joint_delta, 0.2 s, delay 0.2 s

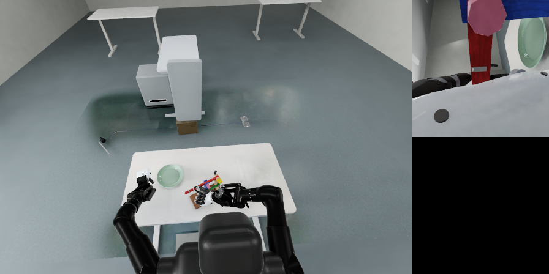R joints 99 -5 -20 86 111 -24 12, 424 98 208, 76 64 -7, -9 0 -100, 20, tips -26 118 185, -32 165 206, -38 125 157, -59 130 148, -79 136 140. L joints -76 35 27 -52 45 7 21, 559 405 123, 20 -24 -95, 88 47 7, 61, tips 9 101 196, 9 195 201, 23 127 151, 45 133 146, 66 138 140. Camera -45 34 1238, 65 -2 -76, -5 -100 -2

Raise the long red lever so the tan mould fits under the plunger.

R500500500500500500500506t500500500i500501500l500500500 L515491500514479500541491t500502500i501497501
